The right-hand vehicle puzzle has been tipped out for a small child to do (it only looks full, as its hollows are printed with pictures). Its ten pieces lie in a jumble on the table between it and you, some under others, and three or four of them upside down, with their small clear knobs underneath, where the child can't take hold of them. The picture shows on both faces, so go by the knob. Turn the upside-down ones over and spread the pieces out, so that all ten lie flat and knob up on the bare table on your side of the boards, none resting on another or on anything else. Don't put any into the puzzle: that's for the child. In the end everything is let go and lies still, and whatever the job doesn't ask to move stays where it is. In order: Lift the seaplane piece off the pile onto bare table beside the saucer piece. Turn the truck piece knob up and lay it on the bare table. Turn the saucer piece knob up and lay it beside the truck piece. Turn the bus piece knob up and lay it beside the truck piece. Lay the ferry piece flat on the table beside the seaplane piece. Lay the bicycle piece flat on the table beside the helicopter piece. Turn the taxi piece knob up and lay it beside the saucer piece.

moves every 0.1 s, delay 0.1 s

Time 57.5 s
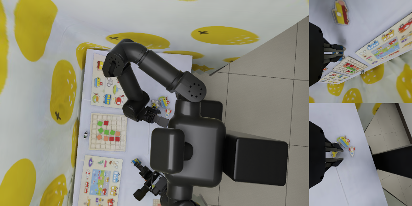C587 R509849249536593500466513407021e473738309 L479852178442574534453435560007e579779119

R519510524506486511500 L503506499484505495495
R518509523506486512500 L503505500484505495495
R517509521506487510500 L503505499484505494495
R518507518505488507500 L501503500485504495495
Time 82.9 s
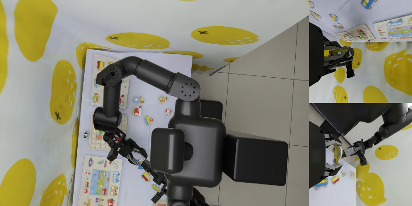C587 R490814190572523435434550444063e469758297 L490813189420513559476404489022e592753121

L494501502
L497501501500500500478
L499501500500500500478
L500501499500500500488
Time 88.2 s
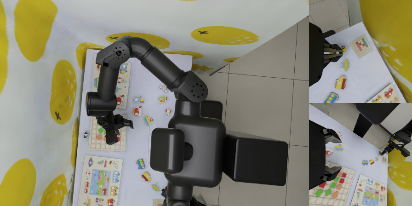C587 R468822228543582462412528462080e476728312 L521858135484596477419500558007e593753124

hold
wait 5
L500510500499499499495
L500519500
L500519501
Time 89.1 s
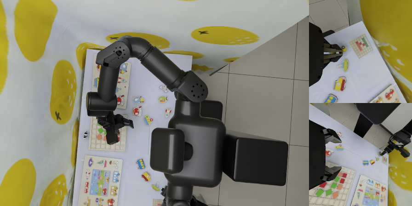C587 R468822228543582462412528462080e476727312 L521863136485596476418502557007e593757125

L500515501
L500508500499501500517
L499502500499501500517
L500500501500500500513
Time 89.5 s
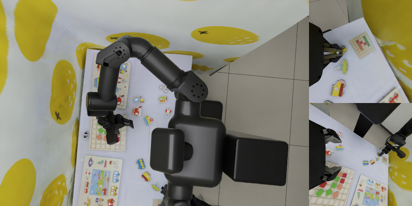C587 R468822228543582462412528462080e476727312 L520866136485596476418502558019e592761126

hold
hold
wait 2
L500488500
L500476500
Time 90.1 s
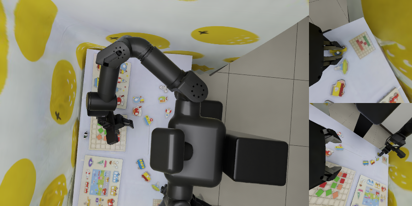C587 R468822228543582462412528462080e476727312 L520865136485596476418502558022e593758125

L501463499500500499528
L501456498500500499528
L500463498499501500519
L501472499499501500505
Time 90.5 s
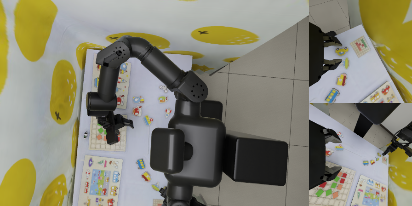C587 R468822228543582462412528462080e476727312 L520852136485596476418502557047e594750124

L501486499
L501495499e497494495
Le497498495
hold
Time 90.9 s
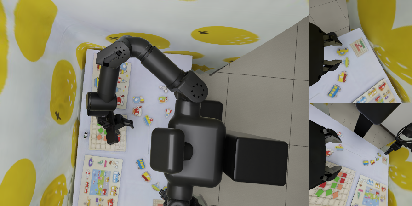C587 R468822228543582462412528462080e476727312 L520846136485596475418502557050e594744123

hold
hold
hold
hold
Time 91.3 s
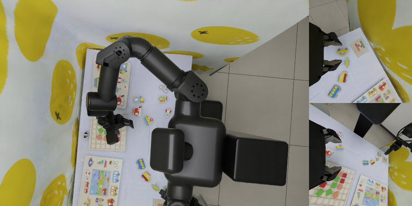C587 R468822228543582462412528462080e476727312 L521846136485596475418502558050e593744123

hold
hold
hold
hold
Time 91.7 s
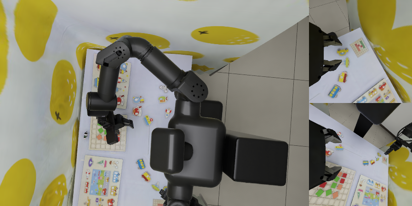C587 R468822228543582462412528462080e476727312 L521846136485596475418502558050e593744122

hold
hold
hold
hold
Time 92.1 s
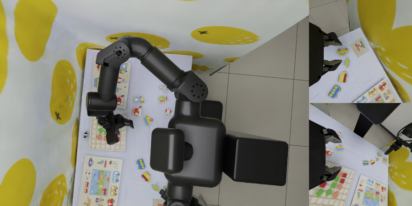C587 R468822228543582462412528462080e476727312 L521846136485596475418502558050e593744122

done
